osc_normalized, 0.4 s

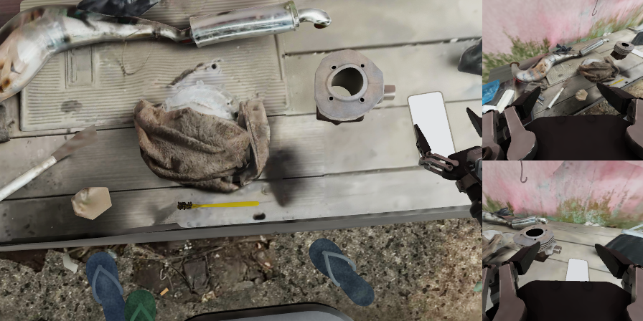R 427 -349 161, 95 22 -24, 23 -97 2, 100. L 295 446 298, 74 -32 -59, -39 -92 1, 100. Camera 163 37 1119, 22 -2 -98, -9 -100 0

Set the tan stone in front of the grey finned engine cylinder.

[0.000, 0.000, 0.000, 0.000, 0.000, 0.000, -1.00, 0.066, -0.038, -0.175, -0.015, -0.011, -0.070, -1.00]
